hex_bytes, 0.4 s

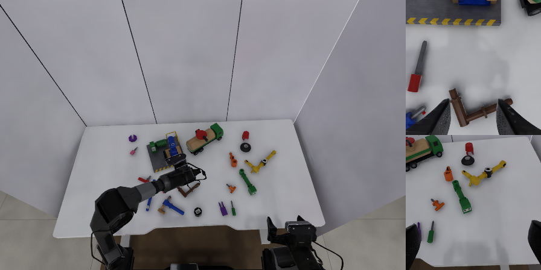R 276 824 199, -7 52 85, 100 5 5, 100. L -91 948 415, -11 92 36, 93 -3 37, 42. Camera 1071, 0 83 56, 100 1 0

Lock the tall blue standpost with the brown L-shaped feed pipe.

8008008008008008000007247B78A88A876A63A90C
